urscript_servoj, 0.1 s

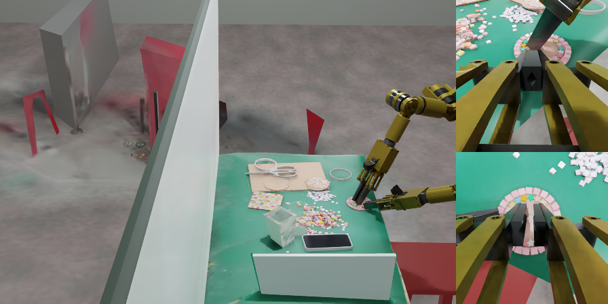R joints -43 82 75 -62 15 81 1, 647 -148 22, 40 17 -90, 40 -92 0, 8. L joints 36 95 0 -43 2 26 -75, 617 -106 23, 64 -57 -52, -67 -74 0, 0. Camera 1068 1618 1117, 3 -89 -46, -100 -3 0
servoj([-0.7468, 1.4376, 1.3164, -1.0837, 0.2549, 1.4189, 0.0117]) # right
rq_move(231) # right
servoj([0.6220, 1.6594, -0.0021, -0.7458, 0.0325, 0.4510, -1.3155]) # left
rq_move(255) # left

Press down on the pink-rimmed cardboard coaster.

rq_move(199) # right
